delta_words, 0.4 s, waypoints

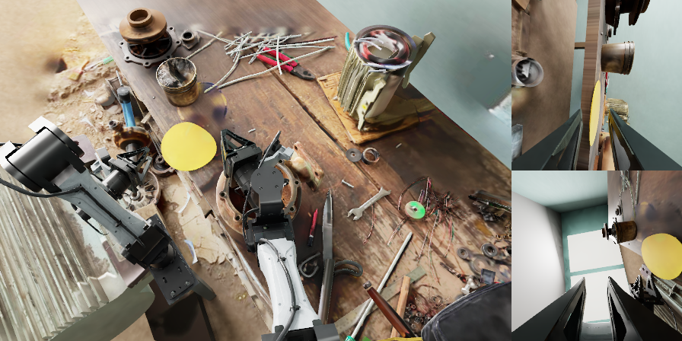R -63 601 373, -49 3 87, -12 99 -10, 31. L -302 784 433, 51 19 84, 9 -98 17, 38. Camera 803, 0 90 44, 100 0 0

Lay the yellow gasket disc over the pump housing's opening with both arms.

R right 0 tipaway 0 open 1 L right 33 down 17 away 8 tipaway 2 cw 7 tipright 1 close 1
